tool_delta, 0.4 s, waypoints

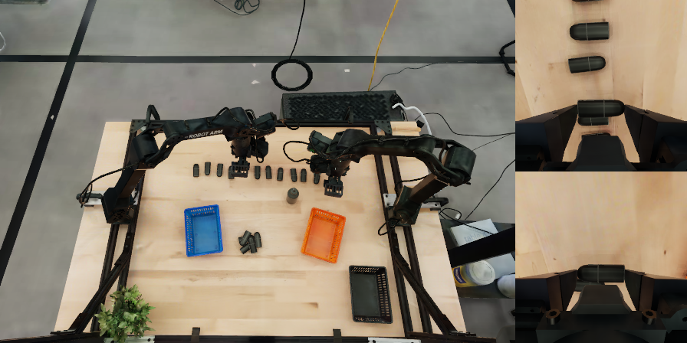R 249 972 411, 1 100 -1, -18 0 -98, 51. L -54 961 475, -1 100 1, 8 0 100, 51. Camera 1031, 0 91 41, 100 0 0

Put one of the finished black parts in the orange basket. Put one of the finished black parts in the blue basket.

R498604457500499509459 L544390451501500487459
